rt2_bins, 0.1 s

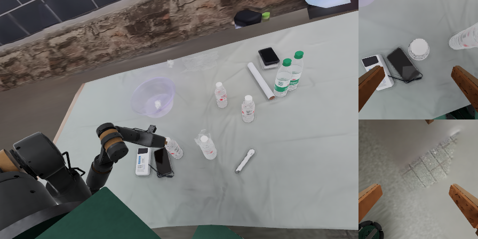R 448 -430 -43, 41 -2 -91, -3 -100 1, 72. L 380 459 240, 34 8 -94, 22 -97 0, 70. Base. Head 36 59. Camera 265 31 833, 32 53 -79, 54 -79 -31

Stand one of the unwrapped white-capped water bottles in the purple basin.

0 128 128 128 128 128 128 0 132 128 123 128 128 128 34 128 128 128 128 128
